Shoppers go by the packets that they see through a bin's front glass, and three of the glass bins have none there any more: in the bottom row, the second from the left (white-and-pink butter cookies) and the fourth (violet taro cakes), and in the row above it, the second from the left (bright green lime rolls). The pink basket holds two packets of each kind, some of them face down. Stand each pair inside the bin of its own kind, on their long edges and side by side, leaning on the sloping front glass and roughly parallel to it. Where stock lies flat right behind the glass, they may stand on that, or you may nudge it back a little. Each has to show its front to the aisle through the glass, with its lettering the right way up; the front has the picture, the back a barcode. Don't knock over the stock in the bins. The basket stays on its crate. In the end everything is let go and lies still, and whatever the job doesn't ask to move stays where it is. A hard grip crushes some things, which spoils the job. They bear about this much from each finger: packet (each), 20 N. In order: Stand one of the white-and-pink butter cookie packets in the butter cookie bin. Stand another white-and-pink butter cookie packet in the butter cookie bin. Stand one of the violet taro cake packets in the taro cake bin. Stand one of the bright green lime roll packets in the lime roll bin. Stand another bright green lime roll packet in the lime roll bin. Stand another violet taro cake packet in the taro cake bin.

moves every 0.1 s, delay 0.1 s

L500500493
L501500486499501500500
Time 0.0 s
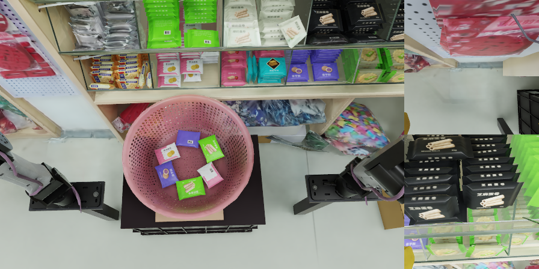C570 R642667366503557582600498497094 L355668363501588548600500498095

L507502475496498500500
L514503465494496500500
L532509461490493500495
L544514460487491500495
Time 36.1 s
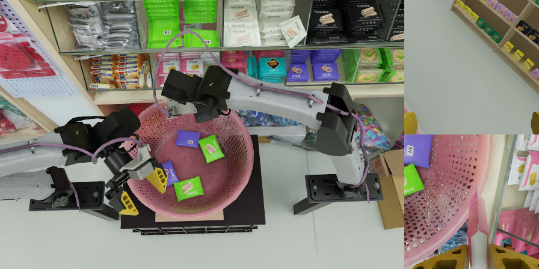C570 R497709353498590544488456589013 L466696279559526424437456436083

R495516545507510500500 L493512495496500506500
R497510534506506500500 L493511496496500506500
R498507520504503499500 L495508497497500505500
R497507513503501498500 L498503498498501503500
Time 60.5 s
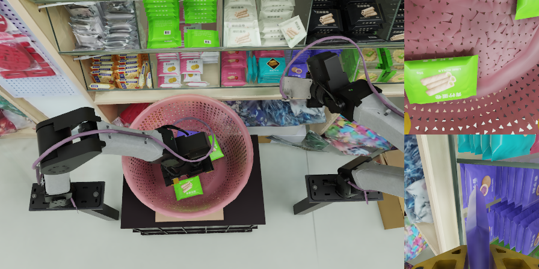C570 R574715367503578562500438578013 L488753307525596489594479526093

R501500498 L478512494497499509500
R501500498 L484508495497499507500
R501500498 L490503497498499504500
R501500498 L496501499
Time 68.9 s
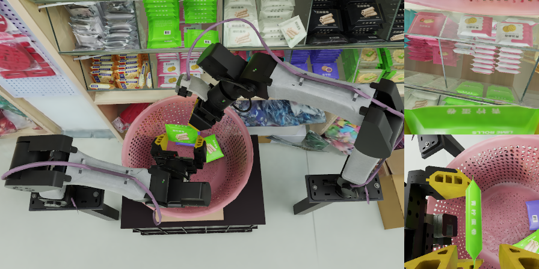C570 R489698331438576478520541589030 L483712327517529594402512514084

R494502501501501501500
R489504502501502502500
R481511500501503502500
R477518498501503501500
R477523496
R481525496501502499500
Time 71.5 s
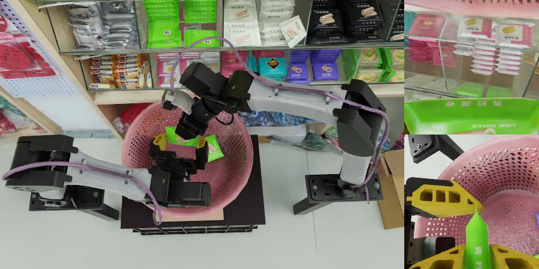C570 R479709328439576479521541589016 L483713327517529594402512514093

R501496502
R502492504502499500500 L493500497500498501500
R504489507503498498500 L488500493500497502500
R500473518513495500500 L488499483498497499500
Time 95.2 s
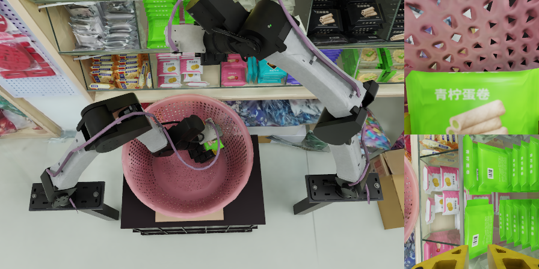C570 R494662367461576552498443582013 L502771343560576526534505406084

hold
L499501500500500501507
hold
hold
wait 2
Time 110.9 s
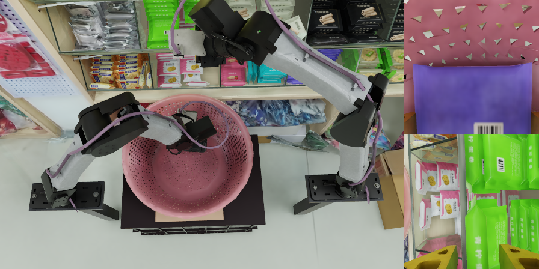C570 R494675373461576552500443582030 L483773343504595530600499490077

L499501498
L499501498
hold
L500500499500500500507
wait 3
R502498496499501498500 L498496498
R505496492498501497500 L496491497499501500500
R503486482499501497500 L494477490498500501500
R501476475 L492462483497499501500
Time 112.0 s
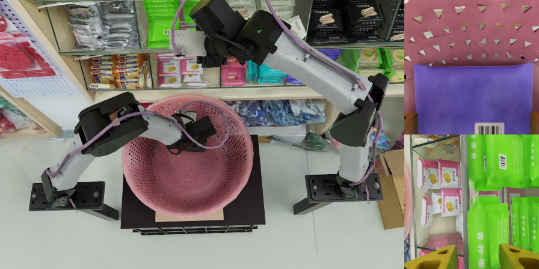C570 R495674372462577552499444583030 L483773342504595530600499491076

R492480458499496498500 L492445470490495498500
R486490445498492497500 L499432462485492493500
R482516434495484492500 L499432457474485487500
R482526428494478489500 L493439453465480485500
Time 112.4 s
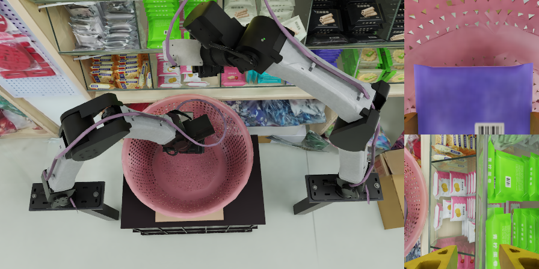C570 R489669357457577548491444582030 L483757333508598518600492497076

R483532427493475488500 L484448452458474486500
R482532429493473489500 L478452454453469487500
R482533431493473491500 L478449455451465489500
R481536433492474492500 L482444454450464490500
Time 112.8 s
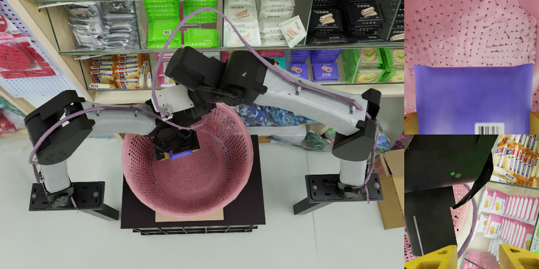C570 R483681335457585531463452580030 L477745322522596482594484531076

R480541436492476493500 L487437453450464493500
R476544438492477493500 L488433452449464495500
R478549443492480493500 L489435456453468497500
R480554448492482491500 L488439460456472499500
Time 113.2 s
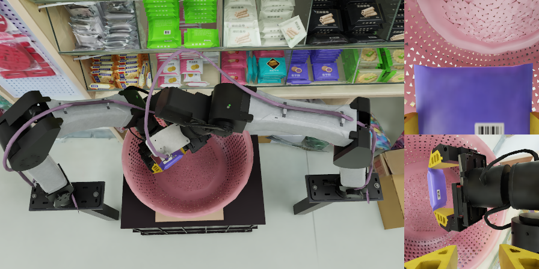C570 R477692316458589515442461571030 L473729311541578453575500566076

R487547460494487492500 L491452471467480499500
R491536471495491493500 L492464479475487499500
R495522483497495496500 L494476486484492499500
R497514490498497497500 L495482491490496499500
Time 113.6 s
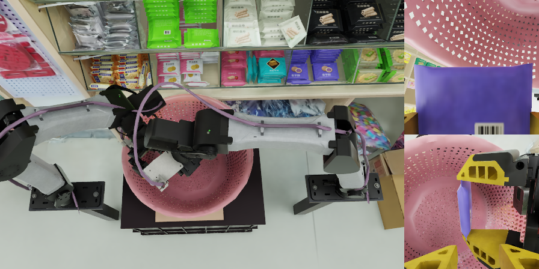C570 R474702306462592507433467567030 L472720305549565442563519575076

R499512493498498497500 L496485493494498498500
R500512493499498496500 L497486495496499498500
R501512493499498496500 L498487496497499497500
R501512493499498496500 L498487496498499497500
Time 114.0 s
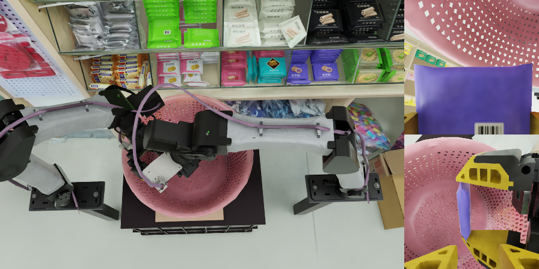C570 R474702306461592506433467567030 L471719304550563441562522575076

R501511494499498496500 L498489497498499498500
R501508496499499497500 L498493497
R502504498 L498498498
R502499500
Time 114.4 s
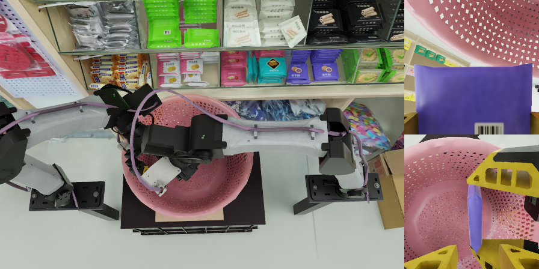C570 R474706305464593505431470566030 L471716303552561440562522575076

R502497500
R501497500
R500497500
R499497500
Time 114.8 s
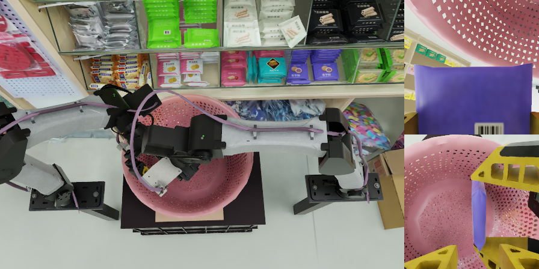C570 R474706304465594505431471566030 L471716303551561440562522575076

R499496500
R499497500
R499497500
R499497500
R495500501500500502500
R490503501500500503500
R486511501499500504500
R482520502499500504500
R484529502499500501500
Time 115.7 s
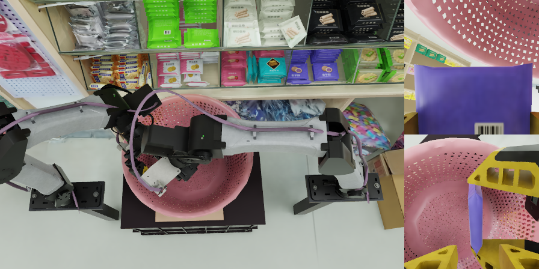C570 R472706304462592504432468566030 L471716303551561440562522575076

R488536503
R494534503499501497500
R497528503500501497500
R498519502500501498495
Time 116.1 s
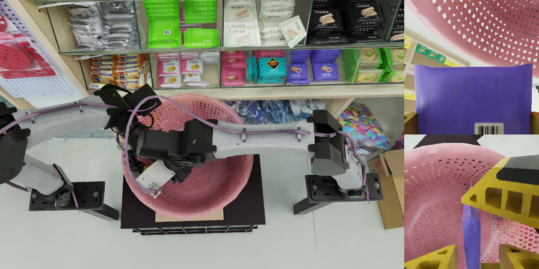C570 R469713304463593504431470566030 L471716303551561440562522575076

R499514503500501499495
R500513502500501499494
R501513502500501498494
R502513502500501498494
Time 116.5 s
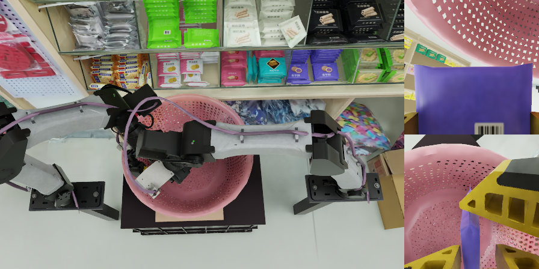C570 R468713304462592504431469566022 L471716303551561440562522575076

R502513502500501498494
R501512503500501498494
R500508503500501499494
R500504502500501500494
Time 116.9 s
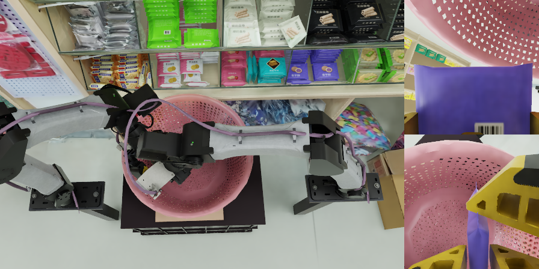C570 R469716304464593504431471566014 L471716303551561440562523576076

R500500501500500500495
hold
hold
hold
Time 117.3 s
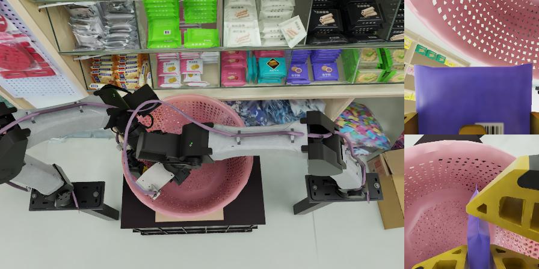C570 R469717304463593504431470566013 L471716303551561440561523576076

R501499500500500499507
hold
L501500500500500499514
L501500500500500499513
L501500500500500499508
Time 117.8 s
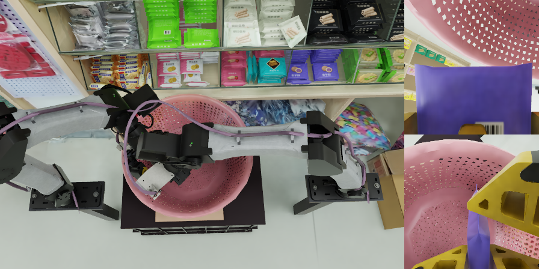C570 R469717304465594504430471566013 L471716303552561440562522576088

R498497500
R497496501
R497497500
R503494500 L492497500499502501500
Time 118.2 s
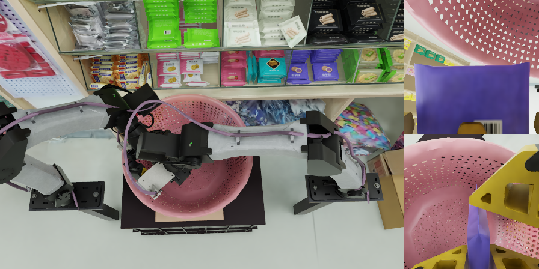C570 R469717304465594504430471566013 L471716303552561441562521576088

R509490499499499499500 L486493500498503502500
R522484504497499498500 L480484502501507499500
R534477510494498497500 L479475504504510495500
R551475523491500497500 L481466495511516486500
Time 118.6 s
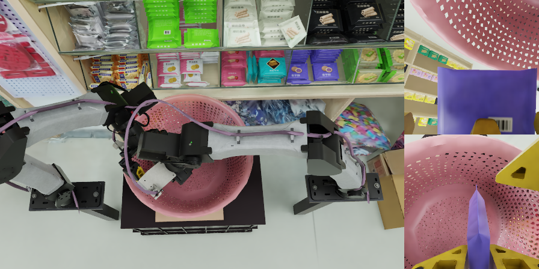C570 R473717305468595502430475567013 L467714305550562439564522574088

R564474532489500497500 L482463484517521480500
R573481536489502498500 L481465470518525478500
R576487535489503498500 L481470463518526478500
R577494531490504499500 L484481466514522484500
